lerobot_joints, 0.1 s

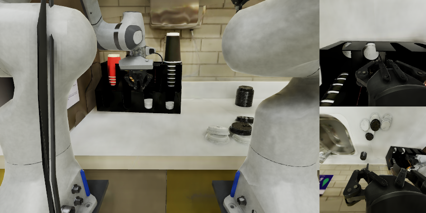R joints -4 -63 -7 -160 -3 127 -10, 354 -284 396, 50 2 -87, -2 100 0, 88. L joints -1 18 -12 -129 9 157 -16, 581 104 94, 20 -3 -98, 8 100 -1, 14. Camera -324 -5 340, 94 1 -34, 1 -100 0
{"right_j1.pos": -3.6, "right_j2.pos": -62.6, "right_j3.pos": -7.5, "right_j4.pos": -159.8, "right_j5.pos": -2.7, "right_j6.pos": 127.3, "right_j7.pos": -10.0, "right_grip.pos": 100, "left_j1.pos": -0.7, "left_j2.pos": 17.6, "left_j3.pos": -11.6, "left_j4.pos": -128.5, "left_j5.pos": 8.8, "left_j6.pos": 157.4, "left_j7.pos": -15.7, "left_grip.pos": 16}

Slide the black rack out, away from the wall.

{"right_j1.pos": -3.6, "right_j2.pos": -62.6, "right_j3.pos": -7.5, "right_j4.pos": -159.8, "right_j5.pos": -2.7, "right_j6.pos": 127.3, "right_j7.pos": -10.0, "right_grip.pos": 100, "left_j1.pos": -1.3, "left_j2.pos": 13.8, "left_j3.pos": -11.7, "left_j4.pos": -131.7, "left_j5.pos": 9.1, "left_j6.pos": 156.2, "left_j7.pos": -16.8, "left_grip.pos": 0}
